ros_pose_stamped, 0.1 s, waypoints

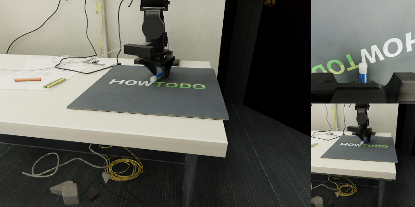R 191 50 15, -1 0 -100, -34 -94 1, 46. Camera 882 165 250, -88 -17 -45, -19 98 -1
pose: {position: {x: 0.1911, y: 0.0505, z: 0.0153}, orientation: {x: 0.985, y: -0.173, z: -0.007, w: 0.002}}
gripper: {position: 0.0462}

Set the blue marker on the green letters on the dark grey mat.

pose: {position: {x: 0.1914, y: 0.0500, z: 0.0150}, orientation: {x: 0.985, y: -0.175, z: -0.009, w: 0.002}}
gripper: {position: 0.0013}
